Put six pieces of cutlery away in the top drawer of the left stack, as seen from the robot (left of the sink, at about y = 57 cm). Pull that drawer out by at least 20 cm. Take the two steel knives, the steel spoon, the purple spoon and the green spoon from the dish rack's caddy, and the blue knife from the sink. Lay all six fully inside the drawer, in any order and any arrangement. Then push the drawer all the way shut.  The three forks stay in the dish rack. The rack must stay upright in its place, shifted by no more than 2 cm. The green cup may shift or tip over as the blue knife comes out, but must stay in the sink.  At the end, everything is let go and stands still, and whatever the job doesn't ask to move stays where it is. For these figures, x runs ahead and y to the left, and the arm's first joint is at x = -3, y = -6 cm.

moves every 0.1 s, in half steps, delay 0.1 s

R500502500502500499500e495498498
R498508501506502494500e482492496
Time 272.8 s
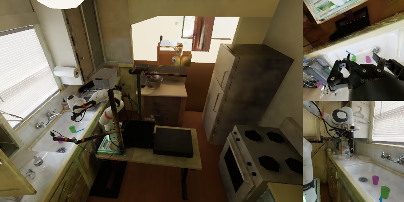C535 R282802586492599513456509410085e405716576

R497518504511504487500e460482492
R494528506518506479500e432470487
R490538507528510471500e400462483
R483544507533510464500e370456481
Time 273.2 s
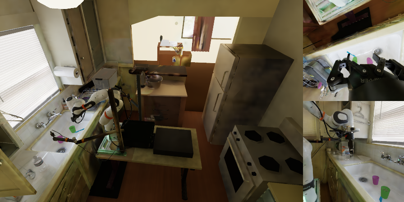C535 R283806585499598520456517412085e399713575

R475550500536510460500e340454486
R470558491536510458500e314458496
R464566479536508458500e294466509
R457572466533506460500e280480525
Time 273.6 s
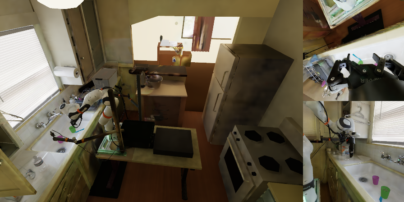C535 R282814585514592535458538417085e384709573

R451576451529504462500e272496541
R445576436523504467500e269516556
R440574421515504474500e271534573
R436566410510504481500e281554586
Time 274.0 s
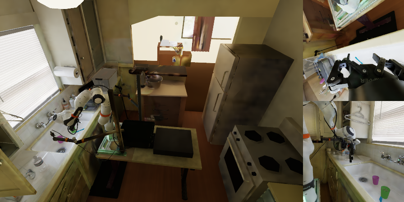C535 R277826577530581550467558425085e354709578

R431556401502506487500e294572599
R423542391494508494500e307588615
R419524396487514500500e328600624
R415508405480522504500e350610626
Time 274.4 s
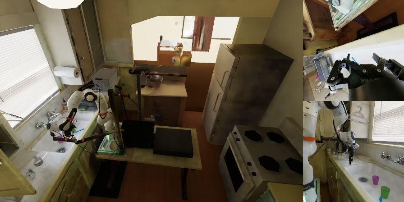C535 R269834563532579552470560426085e330716589

R414494419477528508500e372614625
R415482434475532509500e393616619
R419476450475532509500e412614611
R426472465474532507500e429606597
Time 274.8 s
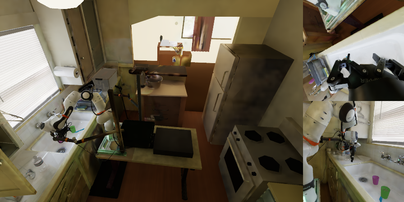C535 R259833553531585542460552425085e315727602

R438472477478532505500e446594581
R449474486481528503500e460578565
R465480494489520501500e472560545
R480486497496512500500e480540527
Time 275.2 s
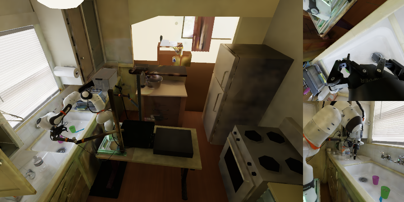C535 R249829549532591527447541426085e308739613

R492490498500508500500
R496492500
R497490504
R497490506
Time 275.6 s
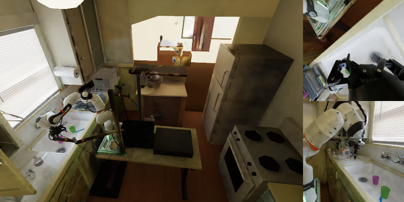C535 R249830548533591524445540426085e307742615

R498488508
R496490509
R496490509
R496490509
R496490509
R496490509
R497492506
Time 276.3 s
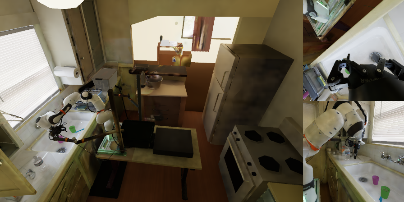C535 R249829549533591525445540427085e306742615

R497494504
hold
hold
hold
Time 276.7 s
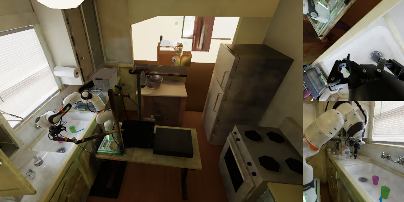C535 R248828549533591525444541428085e307743616

R532510483490490503500
R563518466480482509500
R607532445469470514490
R638544435460462519490
R658554431455458522486
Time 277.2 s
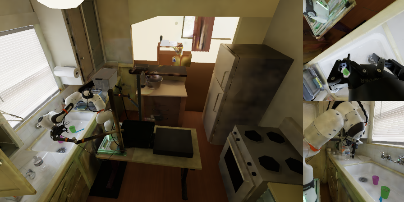C535 R258829542527594519451530418074e311743623

R668558428451456524494
R669562421449456523489
R668562412448456521494
R655568396448458521490
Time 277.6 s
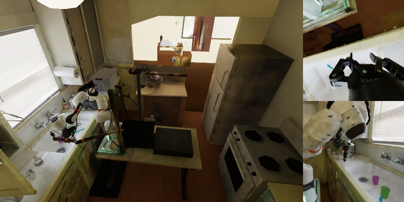C535 R280837531513599503468507406062e318747636

R644574384450462520495
R616584370454470520495
R596594362457476516500
R567604355465484514500
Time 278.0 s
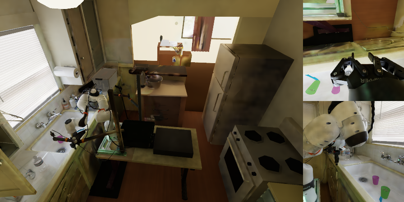C535 R295848514501598482485482403057e315754638

R545608351468490513500
R527608347473494512500
R512608346474496511500
R505606345474498511500
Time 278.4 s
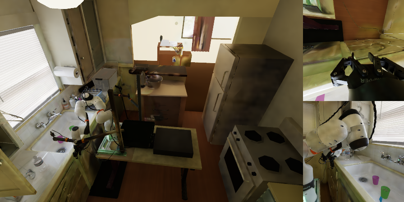C535 R299864493492595469491468406057e301762624

R503606344474498511500
R503600342478500514500
R504592339481504515500
R502578340488510520500
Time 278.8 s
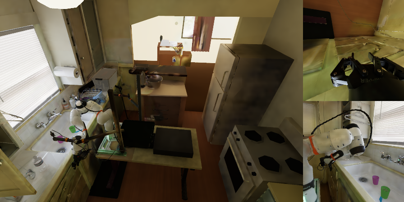C535 R297879471482590460494458409057e290775603

R499566342494516523500
R498554344499518528500
R497546350502520529500e511532310
R496534375502516524500e520512335
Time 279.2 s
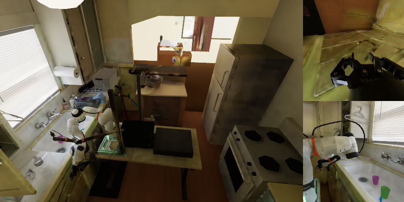C535 R296887449465585462491456411057e287786580

R496526400501512520500
R494516442502506512500
R494512476501502506500
R496512497
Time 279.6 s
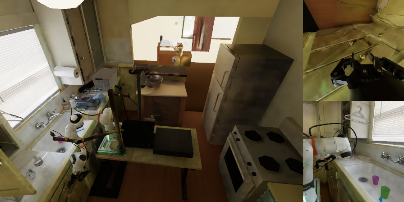C535 R295889435455582465490456411057e289788563

R502512508
R507510510
R513508507
R513506507
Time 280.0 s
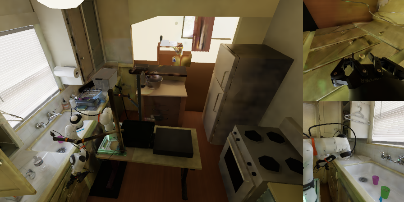C535 R293890436454582466489456411057e290788562

R513506507
R513506507
R514506506
R514506506
R514506506
R514506506
R514504504
R514504504
R510500502
R509498500
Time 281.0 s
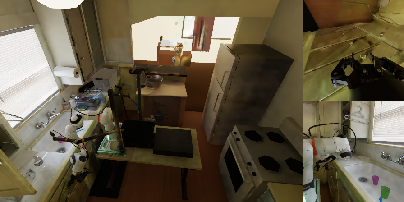C535 R294891436454582466489457410057e290788562

R507498501
R507498501
R507498501
R507498501
R507496501
R505496502
R501496502
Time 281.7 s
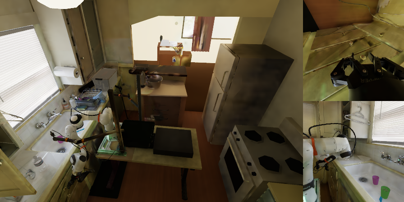C535 R295891436455582465490457410057e290788562

R499496503
R499496503
R499496503
R486502491500500504500
R472508481500504509500
R451516467500506513500
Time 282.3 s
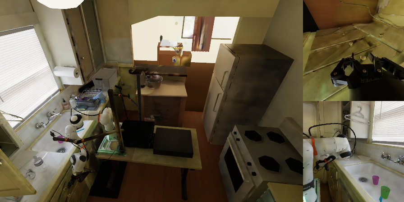C535 R294891436455582465490456411057e290789561

R437524454501508515500
R436524457502508512500e520508444
R440524464502506508500e517506452
R454522473502504504500
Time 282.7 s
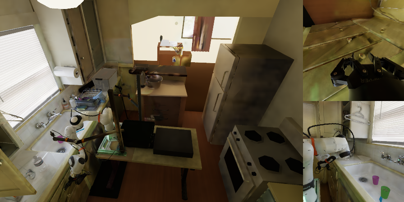C535 R286894432449579466491456411057e291789558

R461516482
R475512488
R488508491
R497508490
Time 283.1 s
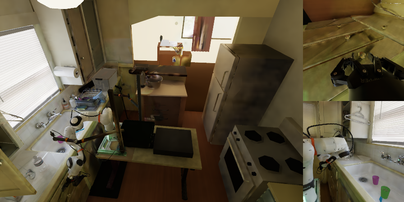C535 R281895431448578467490455411057e292790556

R500508491
R500508491503500501460
R500508491503500501460
R500508491503500501460
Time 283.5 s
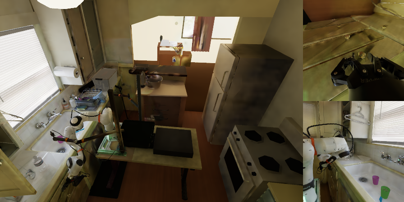C535 R281895431448578467490455411044e292790556

R498506492503500501460
R498506492503500501466
R497508495503500501471
R497508495503500501471
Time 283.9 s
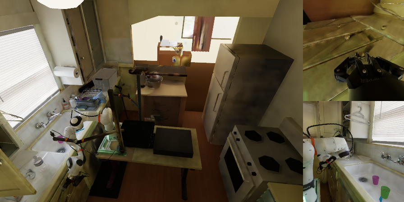C535 R281895431448578466490455411030e292789556

R497508495503500501471
R497508495
R497508495
R497508495
R497508495
R520508491503498496490
R544508490502496492490
R577510486501494486490
R610510482501490481490e510492476
R639510480501488477490e511494474
R658510477501486472490
